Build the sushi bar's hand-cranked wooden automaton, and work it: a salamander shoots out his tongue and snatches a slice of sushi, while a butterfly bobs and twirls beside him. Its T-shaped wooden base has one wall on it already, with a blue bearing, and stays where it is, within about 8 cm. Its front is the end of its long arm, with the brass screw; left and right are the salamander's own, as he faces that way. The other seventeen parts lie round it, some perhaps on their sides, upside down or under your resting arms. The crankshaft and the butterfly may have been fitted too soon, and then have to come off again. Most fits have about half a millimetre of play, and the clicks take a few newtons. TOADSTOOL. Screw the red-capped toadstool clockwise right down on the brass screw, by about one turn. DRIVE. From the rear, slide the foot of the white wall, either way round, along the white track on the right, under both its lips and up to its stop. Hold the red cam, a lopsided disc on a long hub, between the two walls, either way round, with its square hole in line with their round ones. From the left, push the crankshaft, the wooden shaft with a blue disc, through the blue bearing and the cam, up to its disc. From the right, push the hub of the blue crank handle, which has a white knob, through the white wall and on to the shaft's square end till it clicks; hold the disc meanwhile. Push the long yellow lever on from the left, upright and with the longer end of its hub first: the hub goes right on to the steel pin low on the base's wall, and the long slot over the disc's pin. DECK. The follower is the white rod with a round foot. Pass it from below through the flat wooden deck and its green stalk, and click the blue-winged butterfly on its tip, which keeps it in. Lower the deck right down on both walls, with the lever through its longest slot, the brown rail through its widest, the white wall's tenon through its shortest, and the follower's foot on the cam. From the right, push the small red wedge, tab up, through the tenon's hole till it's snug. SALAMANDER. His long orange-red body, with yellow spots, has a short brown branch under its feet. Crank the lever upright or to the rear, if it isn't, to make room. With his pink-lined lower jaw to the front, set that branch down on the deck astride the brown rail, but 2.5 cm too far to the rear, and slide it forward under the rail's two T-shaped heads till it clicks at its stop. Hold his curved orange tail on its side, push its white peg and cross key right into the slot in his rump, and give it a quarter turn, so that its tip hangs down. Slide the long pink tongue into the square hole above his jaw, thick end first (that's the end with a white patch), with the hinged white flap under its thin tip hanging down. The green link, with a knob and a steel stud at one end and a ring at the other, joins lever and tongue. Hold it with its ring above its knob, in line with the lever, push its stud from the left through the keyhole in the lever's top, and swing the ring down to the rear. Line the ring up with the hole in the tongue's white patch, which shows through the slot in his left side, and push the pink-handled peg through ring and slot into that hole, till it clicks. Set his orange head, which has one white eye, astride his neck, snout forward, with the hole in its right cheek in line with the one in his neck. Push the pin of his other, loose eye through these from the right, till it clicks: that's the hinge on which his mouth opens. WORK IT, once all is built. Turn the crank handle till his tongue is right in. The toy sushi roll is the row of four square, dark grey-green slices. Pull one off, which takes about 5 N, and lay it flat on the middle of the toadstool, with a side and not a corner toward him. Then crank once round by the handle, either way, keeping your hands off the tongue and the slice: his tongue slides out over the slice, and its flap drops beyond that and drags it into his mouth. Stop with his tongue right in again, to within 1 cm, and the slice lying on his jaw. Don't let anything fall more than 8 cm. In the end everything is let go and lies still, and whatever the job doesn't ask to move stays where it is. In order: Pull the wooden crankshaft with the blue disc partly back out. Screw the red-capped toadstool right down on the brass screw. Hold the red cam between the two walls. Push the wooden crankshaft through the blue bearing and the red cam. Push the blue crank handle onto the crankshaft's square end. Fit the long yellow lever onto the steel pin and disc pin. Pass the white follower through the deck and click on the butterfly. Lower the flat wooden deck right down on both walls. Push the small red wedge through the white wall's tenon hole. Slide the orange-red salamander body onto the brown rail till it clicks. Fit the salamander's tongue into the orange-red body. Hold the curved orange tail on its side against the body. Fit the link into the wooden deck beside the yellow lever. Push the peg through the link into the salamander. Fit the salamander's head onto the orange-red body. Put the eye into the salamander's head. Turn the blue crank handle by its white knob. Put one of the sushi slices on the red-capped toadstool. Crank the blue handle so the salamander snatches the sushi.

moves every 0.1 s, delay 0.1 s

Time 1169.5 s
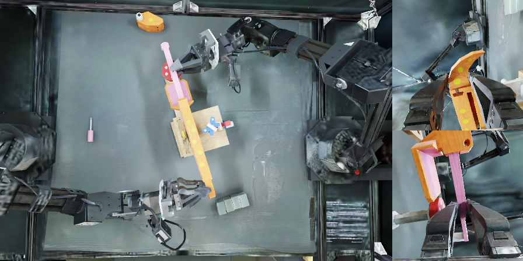C585 R496668293416498446494401513013 L521665224599501515496598521032

R503498483
R503498484
R503499484
R502499485
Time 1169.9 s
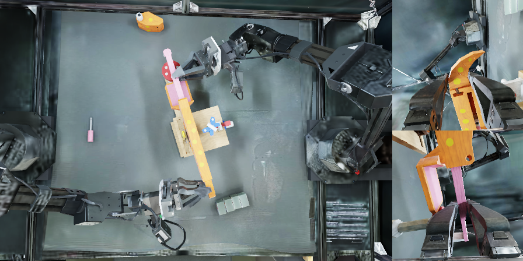C585 R498668289416498447494401513013 L521665224599501515496598521032

R502499486
R502499488
R502499490
R501500490
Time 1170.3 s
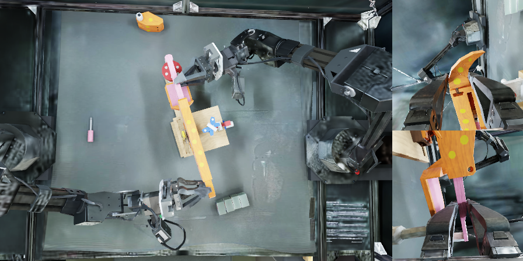C585 R499668286416498446494401513013 L521665224599501515496598521032

R502500490
R502501491
R501501492
R500501494
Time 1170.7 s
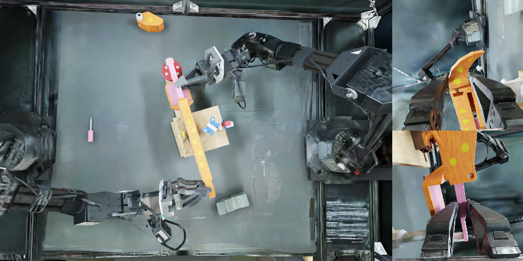C585 R499668284416498446494401513013 L521665224599501515496598521032

R500501496
R500501496
R500501496
R500501496
R500501497
R500501497
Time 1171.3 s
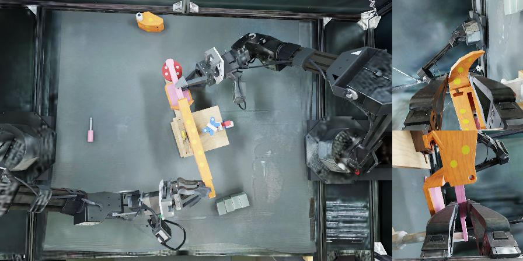C585 R499668283416498446494401513013 L521665224599501515496598521032

R500501498
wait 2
L500500499500500501517
L500500500500500501517
L500499500500500500514
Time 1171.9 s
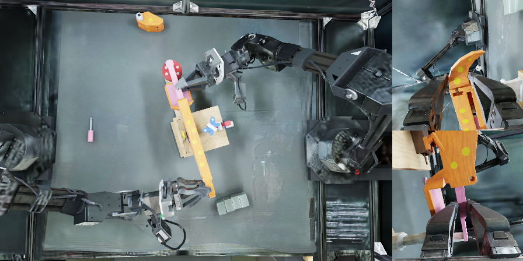C585 R499668283416498445494401513013 L521666226598502517494598520046

L499497493
L498497489501503499500
L499498490
L499498491
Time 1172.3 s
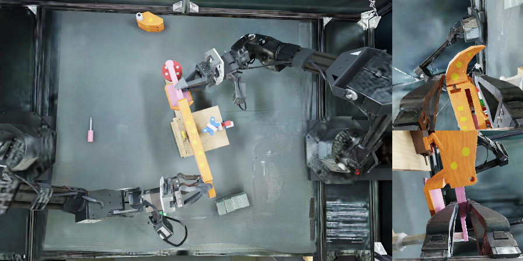C585 R499668283416498445494401513013 L521666226598502517494598520048

L490498492
L483498495
L480498496
L486499499
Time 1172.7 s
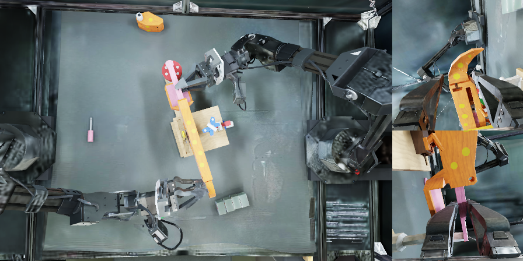C585 R499668283416498445494401513013 L517665223599502515495598521048

L489499500
L489500501
L489500499
L490499499
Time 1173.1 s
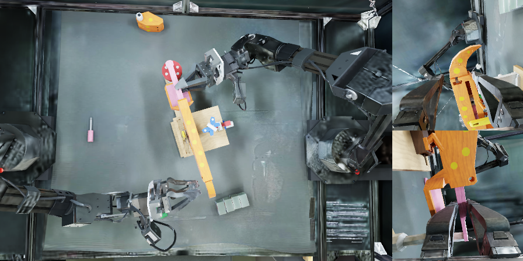C585 R499668283416498445494401513013 L514665223599501516495598521048

L490500499
L490500500
L490500500
L493501500
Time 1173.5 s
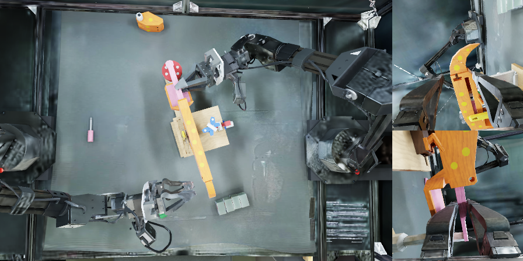C585 R499668283416498445494401513013 L511665222599501516495598521048

L496501501
L498501501
L498501501
L498501501
L498501501
hold
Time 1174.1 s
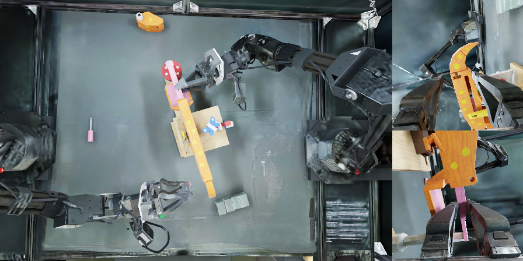C585 R499668283416498445494401513013 L510665222599502516495598521048

hold
hold
hold
L497504498491498500490
L494508496484497500490
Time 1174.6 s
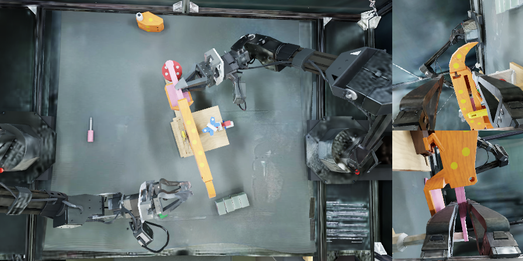C585 R499668283416498445494401513013 L510665223599502517495598517044

L492510492480496500494
L491512492480496500500
L491513492479495500500
L491515491479495500500
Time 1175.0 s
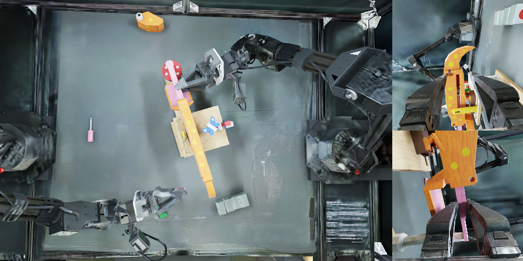C585 R499668283416498445494401513013 L506668220598506521496599490039

L490517491480495500500
L490517490480495500500
L489517489480495501500
L489517490480494501500
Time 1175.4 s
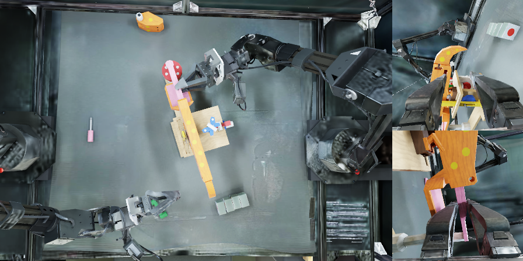C585 R499668283416498445494401514013 L502673217596511525499593464039

L489518489480494500500
L488518488480494500500
L487518487481494500500
L487517486481494499500
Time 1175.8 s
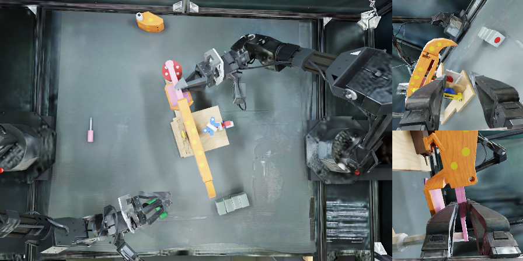C585 R499668283416498445494401514013 L496678214594517529503580440039

L486518486480493499500
L485518486480493499500
L484518486481493500500
L482518486481492500500
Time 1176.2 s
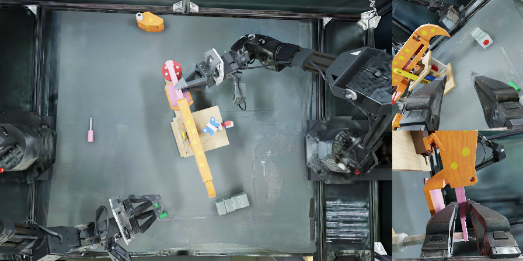C585 R499668283416498445494401513013 L490683210592523532511562422039

L481519486481492500500
L480519485481492499500
L480519485482491499500
L479519486482491499500
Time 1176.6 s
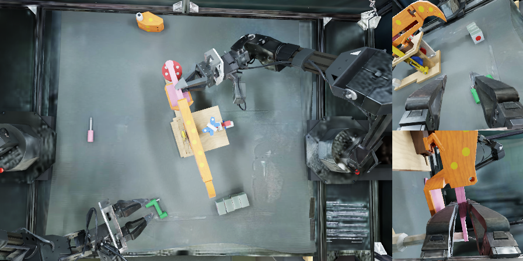C585 R499668283416498445494401513013 L482689206589530535522539411039

L478520486483491499500
L478520487483491499500
L486514491490494500500
L488514493492494500500
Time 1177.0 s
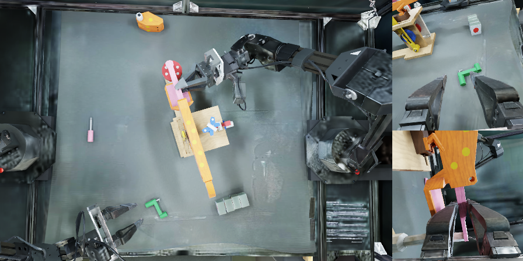C585 R499668283416498445494401513013 L474694202586536537532519407039

L488514494491494500500
L488515493491494500500
L491512493494497500500
L497512496497498500500
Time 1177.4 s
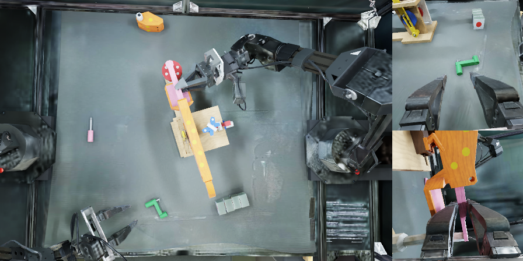C585 R499668283416498445494401513013 L470697201583539539540507409039

L501512498
L503513499499499501500
L503513500
L504513500499499501500
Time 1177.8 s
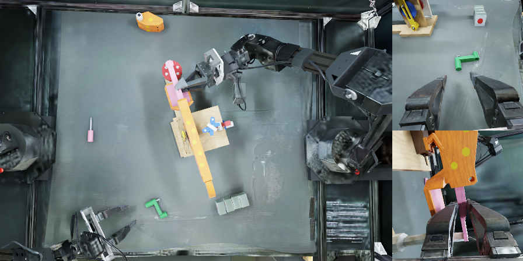C585 R499668283416498445494401513013 L470700200583540540542504409039

L505513501
L505510501500499500500
L504507502
L504505501
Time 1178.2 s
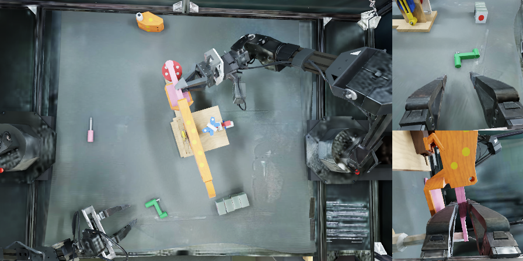C585 R499668283416498445494401513013 L470702200582541540543502410039

L504505501
L504504501
L504504501
L503503501
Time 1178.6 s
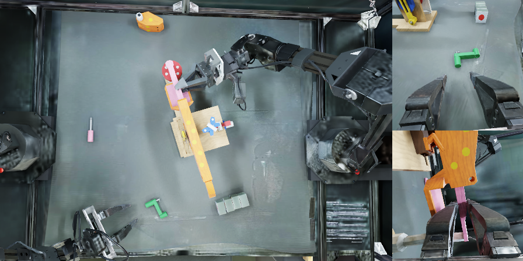C585 R499668283416498445494401513013 L470703200582540540543502410039

L502502500
hold
hold
hold
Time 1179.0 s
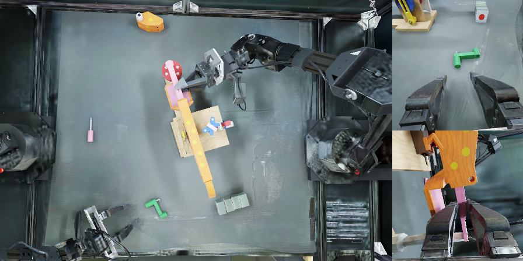C585 R499668283416498445494401513013 L471704200582540540543503410039

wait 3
L507502503
L513505506
L517506508
L517506508
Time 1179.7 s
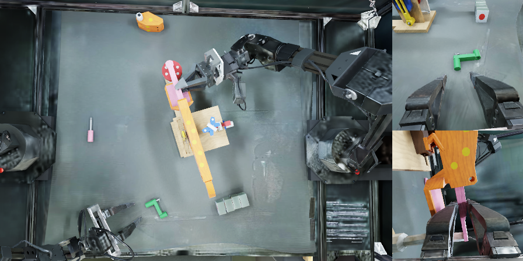C585 R499668283416498445494401513013 L474705202582540540542504410039

L512504505
L510503503
L507504502
L507504502
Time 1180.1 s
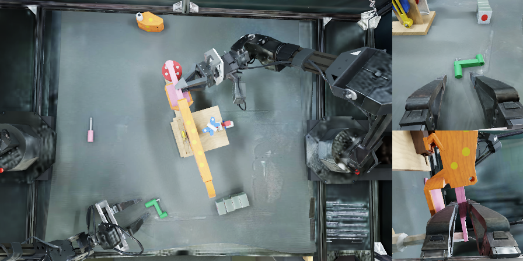C585 R499668283416498445494401513013 L478706204582541540542504409039

L506504503
L506504503
L507504502
L507503502
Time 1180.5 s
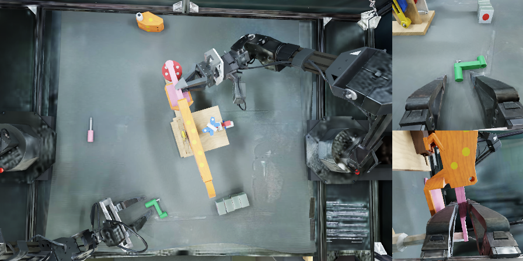C585 R499668283416498445494401513013 L480708205582540540542504409039

L504502502
L501502501
L500502501
L499502501
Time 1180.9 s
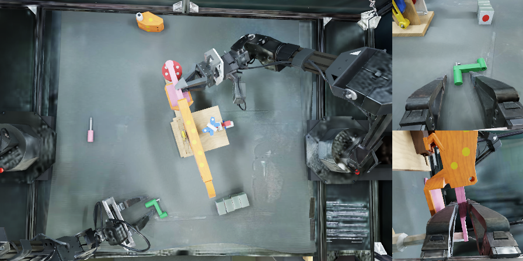C585 R499668283416498445494401513013 L482708205583540540542503409038

hold
hold
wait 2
L500502501
L500502500
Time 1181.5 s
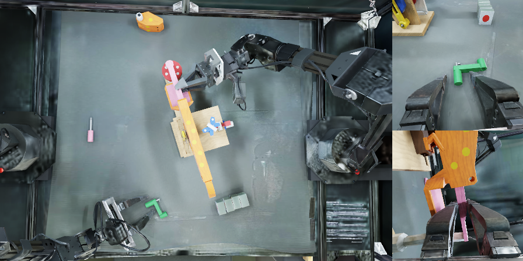C585 R499668283416498445494401513013 L482708205582540540542503409038

L499502500500500500461
L499503501501500500462
L499502500501500500476
L499501501500500501488
